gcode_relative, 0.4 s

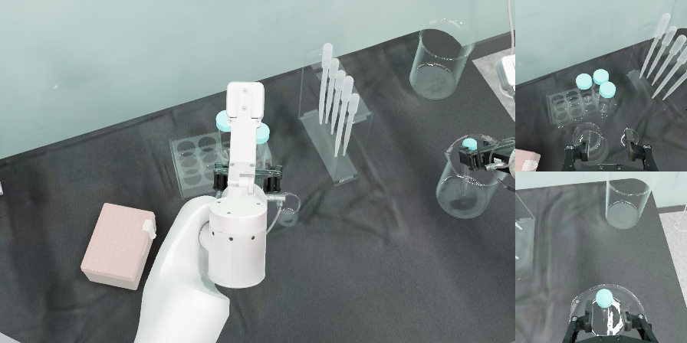R 522 -303 133, 67 -2 -75, -3 -100 0, 33. L 555 52 206, 72 -27 -65, -35 -94 0, 44. Camera 58 201 1048, 50 -16 -85, -31 -95 0

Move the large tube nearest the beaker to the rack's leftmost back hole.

T1 G91 G1 X-6.0 Y32.3 Z33.6 A-1.4 B-4.6 C4.8 S34.3
T2 G91 G1 X72.0 Y-33.5 Z-35.9 A3.8 B3.3 C11.2 S44.1
